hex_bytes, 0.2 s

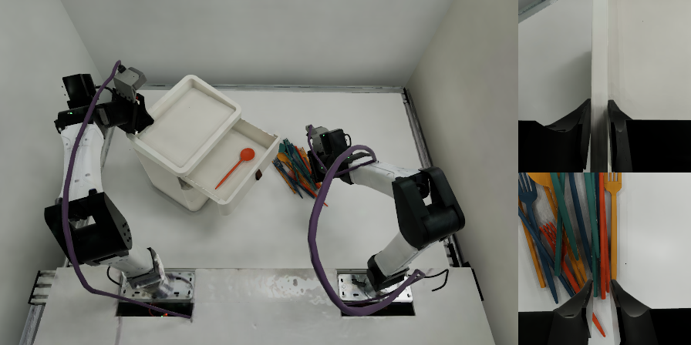R 203 907 523, -21 82 54, 93 0 36, 15. L -293 697 575, 48 52 70, 83 -2 -56, 16. Camera 964, 2 87 50, 100 -2 0

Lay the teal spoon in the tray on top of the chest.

7FB806805802808801D6A800800800800800800FFF
